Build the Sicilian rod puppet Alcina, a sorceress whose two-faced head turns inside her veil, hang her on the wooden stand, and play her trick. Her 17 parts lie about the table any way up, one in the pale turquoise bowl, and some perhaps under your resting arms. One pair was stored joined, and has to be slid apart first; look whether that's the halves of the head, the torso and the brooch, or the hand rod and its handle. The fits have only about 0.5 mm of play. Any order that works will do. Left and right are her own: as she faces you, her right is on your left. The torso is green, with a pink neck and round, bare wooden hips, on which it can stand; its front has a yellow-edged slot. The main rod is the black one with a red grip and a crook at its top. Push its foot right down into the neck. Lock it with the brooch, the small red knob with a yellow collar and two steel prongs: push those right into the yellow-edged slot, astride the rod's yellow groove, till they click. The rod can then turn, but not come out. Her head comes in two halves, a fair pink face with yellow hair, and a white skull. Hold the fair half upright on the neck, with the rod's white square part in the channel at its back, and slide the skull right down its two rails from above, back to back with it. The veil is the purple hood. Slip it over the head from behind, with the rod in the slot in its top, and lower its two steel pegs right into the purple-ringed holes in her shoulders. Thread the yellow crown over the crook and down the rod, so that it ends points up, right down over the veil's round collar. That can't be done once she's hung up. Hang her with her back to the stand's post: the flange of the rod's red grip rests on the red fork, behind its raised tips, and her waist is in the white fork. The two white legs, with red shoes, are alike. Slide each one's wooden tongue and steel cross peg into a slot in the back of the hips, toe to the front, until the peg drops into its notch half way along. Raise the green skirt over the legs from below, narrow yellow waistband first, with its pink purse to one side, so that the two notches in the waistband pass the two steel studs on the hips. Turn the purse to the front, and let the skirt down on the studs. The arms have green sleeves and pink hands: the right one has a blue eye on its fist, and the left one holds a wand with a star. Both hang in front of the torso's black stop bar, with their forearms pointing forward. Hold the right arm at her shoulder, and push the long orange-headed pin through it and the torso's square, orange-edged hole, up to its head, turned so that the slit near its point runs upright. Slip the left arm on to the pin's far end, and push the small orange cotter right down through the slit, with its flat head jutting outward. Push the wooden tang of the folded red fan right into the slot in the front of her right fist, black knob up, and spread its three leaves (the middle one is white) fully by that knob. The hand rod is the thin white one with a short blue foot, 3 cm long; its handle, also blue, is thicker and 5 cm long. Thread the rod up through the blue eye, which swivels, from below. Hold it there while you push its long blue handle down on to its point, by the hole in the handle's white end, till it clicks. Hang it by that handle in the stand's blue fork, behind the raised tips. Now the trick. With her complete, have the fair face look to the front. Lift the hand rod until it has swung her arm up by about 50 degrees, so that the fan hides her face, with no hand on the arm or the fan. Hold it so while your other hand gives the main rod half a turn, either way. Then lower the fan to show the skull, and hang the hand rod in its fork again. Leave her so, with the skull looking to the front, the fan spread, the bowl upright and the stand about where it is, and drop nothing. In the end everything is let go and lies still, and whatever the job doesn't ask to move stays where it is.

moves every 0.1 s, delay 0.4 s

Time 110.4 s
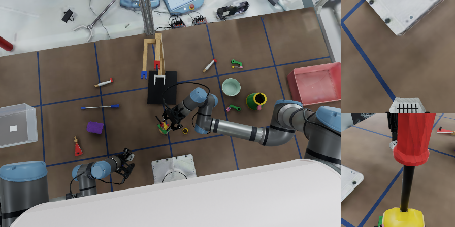C579 R485804286442570458441500580046 L432814243522595520450529419046

L532468530544540511490
L533470530543539510490
L533473530542537510490
L533475530541536509490
L536477531541537509490
